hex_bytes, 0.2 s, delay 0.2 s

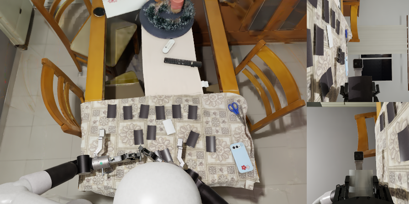R -54 1130 223, -84 0 54, 0 100 0, 49. L -73 1129 195, 98 0 18, 0 -100 0, 54. Camera 1243, 0 92 38, 100 0 0

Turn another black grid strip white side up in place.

7DD8137CF73E79A70D61B85B7F574C803878806002
